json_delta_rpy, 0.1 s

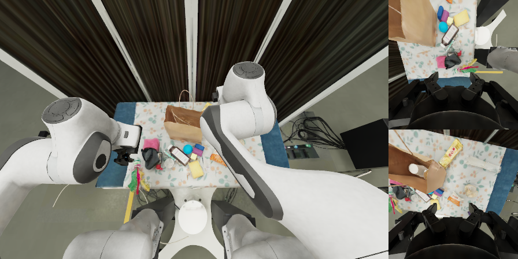R 456 -113 306, -1 -1 -100, 23 -97 0, 85. L 333 262 313, 1 0 -100, -100 -1 -1, 85. Camera 208 -3 867, 38 3 -93, 5 -100 -1

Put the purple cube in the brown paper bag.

{"right": {"position": {"x": -15.8, "y": -18.7, "z": -14.4}, "rotation": {"roll": 0.0, "pitch": 0.0, "yaw": 2.2}}}
